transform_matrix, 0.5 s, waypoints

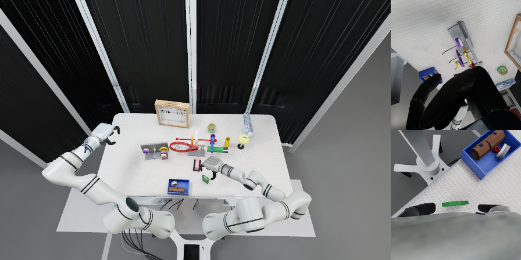R 305 -84 101, -40 36 -84, 66 75 0, 66, tips -20 85 123, -32 141 136, -29 87 77, -41 86 60, -60 81 54. L 428 417 282, 7 -51 -86, 93 -26 24, 45, tips 19 90 118, 42 126 140, 36 84 80, 49 85 63, 64 81 53. Camera -173 -37 1255, 56 2 -83, 3 -100 -1
right matrix: -0.633 0.660 -0.404 0.305 0.553 0.751 0.360 -0.084 0.541 0.004 -0.841 0.101; gripper: 0.066; thumb: -0.020 0.085 0.123; index: -0.032 0.141 0.136; middle: -0.029 0.087 0.077; ring: -0.041 0.086 0.060; little: -0.060 0.081 0.054
left matrix: 0.347 0.935 0.073 0.428 0.819 -0.264 -0.510 0.417 -0.457 0.237 -0.857 0.282; gripper: 0.045; thumb: 0.019 0.090 0.118; index: 0.042 0.126 0.140; middle: 0.036 0.084 0.080; ring: 0.049 0.085 0.063; little: 0.064 0.081 0.053

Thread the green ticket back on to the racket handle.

right matrix: -0.629 0.663 -0.407 0.298 0.555 0.749 0.363 -0.079 0.545 0.002 -0.838 0.069; gripper: 0.073; index: -0.032 0.140 0.136
left matrix: 0.346 0.935 0.073 0.428 0.818 -0.263 -0.511 0.417 -0.458 0.237 -0.857 0.282; gripper: 0.050
